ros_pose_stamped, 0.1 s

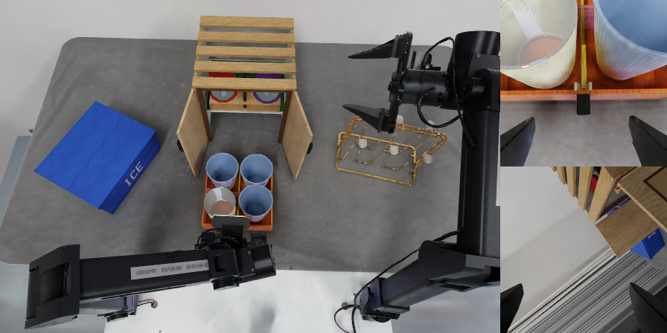R 373 -179 394, 31 90 -30, -60 -6 -80, 86. L 155 35 68, 54 -1 -84, -1 -100 1, 75. Camera 1 1 855, 40 0 -92, 2 -100 1
right_pose: {position: {x: 0.3730, y: -0.1788, z: 0.3937}, orientation: {x: -0.724, y: 0.354, z: 0.073, w: 0.587}}
right_gripper: {position: 0.0863}
left_pose: {position: {x: 0.1553, y: 0.0350, z: 0.0678}, orientation: {x: 0.960, y: -0.005, z: 0.279, w: 0.006}}
left_gripper: {position: 0.0754}

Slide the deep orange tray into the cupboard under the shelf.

right_pose: {position: {x: 0.3731, y: -0.1789, z: 0.3939}, orientation: {x: -0.724, y: 0.354, z: 0.073, w: 0.587}}
right_gripper: {position: 0.0861}
left_pose: {position: {x: 0.1590, y: 0.0369, z: 0.0700}, orientation: {x: 0.957, y: -0.003, z: 0.291, w: 0.000}}
left_gripper: {position: 0.0758}
